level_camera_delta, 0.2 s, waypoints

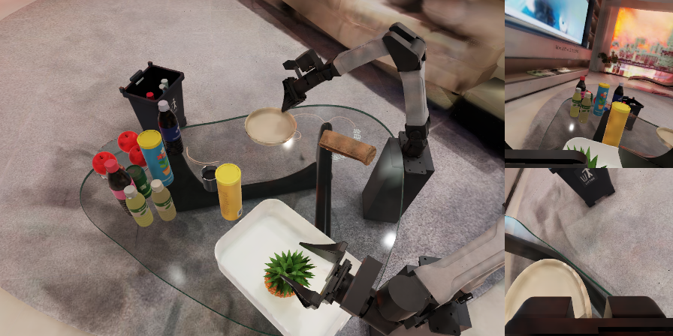R 128 842 957, -71 69 9, 55 47 69, 5. L 87 626 253, -83 -8 56, 56 -19 81, 73. Camera 869, 0 78 62, 100 0 0

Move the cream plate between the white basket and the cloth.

R495469458491483509495 L500483522496498492500
